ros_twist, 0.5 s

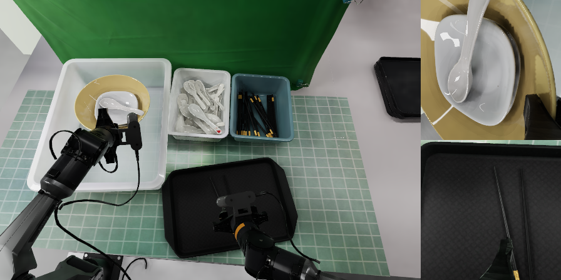R 187 -94 130, 52 14 -84, 26 -97 -1, 53. L 368 270 224, 54 19 -82, -81 -14 -57, 5. Camera 63 -19 845, 44 1 -90, 6 -100 2

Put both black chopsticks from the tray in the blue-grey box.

right_twist: {linear: {x: 0.000, y: -0.001, z: -0.001}, angular: {x: 0.00, y: 0.00, z: 0.00}}
right_gripper: {position: 0.053}
left_twist: {linear: {x: 0.025, y: 0.047, z: -0.016}, angular: {x: 0.01, y: 0.00, z: 0.09}}
left_gripper: {position: 0.000}
